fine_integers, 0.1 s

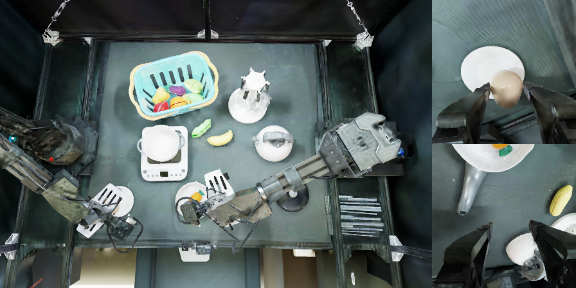R -140 -61 106, 31 -6 -95, 89 37 27, 49. L -195 298 41, 2 2 -100, -85 53 -1, 44. Camera -197 -25 908, 23 -1 -97, 0 -100 1
-13970,-6067,10616,16083,23434,1858,4872,-19479,29772,4119,-15018,27240,97,4385

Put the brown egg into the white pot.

-13975,-6057,10618,16069,23438,1852,4900,-17543,27760,7208,-15194,27337,44,0
